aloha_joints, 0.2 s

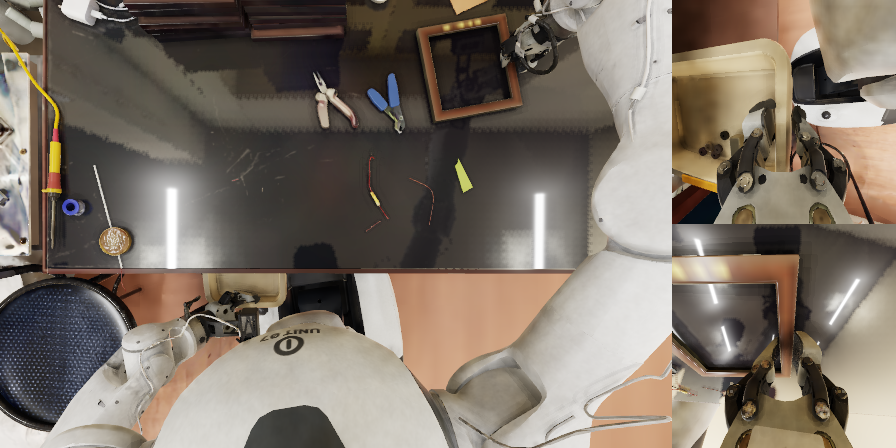R joints 32 -58 -72 -44 53 -13 70, 531 -460 12, 3 0 -100, 7 -100 0, 18. L joints -41 38 99 -135 114 -37 -5, 97 137 -155, 13 -63 -77, -97 8 -23, 20. Camera 267 -55 656, -1 -4 -100, -13 -99 4
[-0.723, 0.668, 1.732, -2.350, 1.995, -0.641, -0.087, 0.17, 0.563, -1.016, -1.255, -0.763, 0.922, -0.232, 1.223, 0.15]

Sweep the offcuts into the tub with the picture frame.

[-0.723, 0.668, 1.732, -2.350, 1.995, -0.641, -0.087, 0.00, 0.676, -0.992, -1.273, -0.815, 0.909, -0.231, 1.285, 0.00]
